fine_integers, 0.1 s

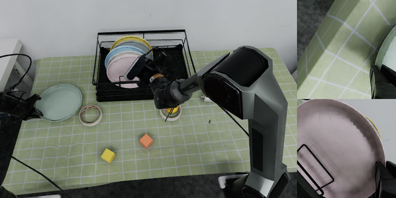R 457 -67 182, 94 20 -28, 34 -63 70, 4. L 356 366 25, 20 -27 -94, 56 -76 33, 4. Camera -30 -23 702, 52 -6 -85, -10 -99 1
45702,-6704,18185,19695,11073,16226,421,35579,36559,2496,26763,8743,1481,415

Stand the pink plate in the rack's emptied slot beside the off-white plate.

45790,-6980,17330,19839,11250,15998,0,35579,36559,2496,26770,8744,1505,0
